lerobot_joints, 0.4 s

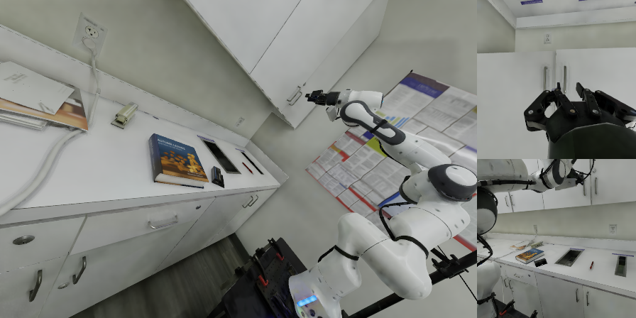R joints 62 -31 -69 -98 -36 155 5, 655 -271 626, 92 -14 -37, 15 99 -1, 46. Camera 241 692 357, 46 -84 -29, -60 -53 60
{"j1.pos": 62.0, "j2.pos": -30.9, "j3.pos": -69.0, "j4.pos": -98.2, "j5.pos": -35.5, "j6.pos": 154.7, "j7.pos": 5.3, "grip.pos": 52}

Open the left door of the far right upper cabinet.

{"j1.pos": 62.3, "j2.pos": -30.5, "j3.pos": -69.2, "j4.pos": -98.2, "j5.pos": -35.1, "j6.pos": 154.8, "j7.pos": 5.3, "grip.pos": 51}
